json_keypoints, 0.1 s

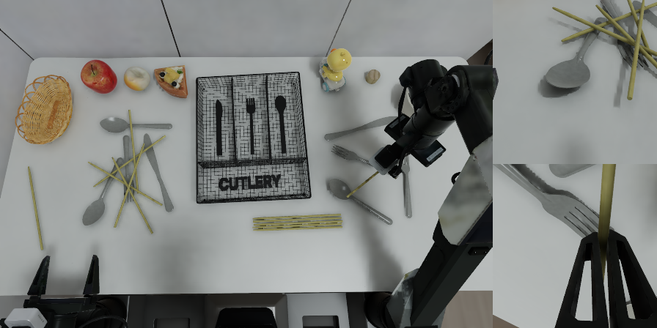R 344 -353 73, -9 -14 -99, 81 57 -16, 3. L 129 336 96, 99 -1 -11, 0 -100 8, 92. Camera 147 1 699, 27 -1 -96, -2 -100 1
{"right": {"points": [354.1, -336.0, 191.1, 334.1, -359.8, 74.7, 352.9, -346.4, 71.0]}, "left": {"points": [9.8, 337.6, 109.4, 129.0, 280.7, 100.3, 129.1, 391.9, 90.8]}}

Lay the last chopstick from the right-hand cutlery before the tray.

{"right": {"points": [352.5, -334.9, 192.6, 334.1, -357.2, 75.8, 350.2, -345.8, 72.7]}}
